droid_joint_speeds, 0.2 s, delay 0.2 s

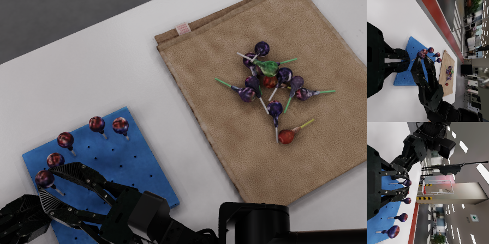R joints -30 -16 75 -73 -35 -21 -23, 508 125 79, 81 58 -8, 57 -82 -5, 27. L joints -20 41 -28 -86 11 15 -53, 491 146 27, 28 -73 -62, -94 -34 -3, 0. Camera 236 38 745, 36 -19 -91, -46 -89 0

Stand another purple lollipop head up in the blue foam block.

[0.02, -0.04, 0.00, -0.03, 0.01, -0.03, 0.00, 1.00, -0.01, 0.00, 0.00, 0.03, 0.01, -0.03, -0.03, 1.00]
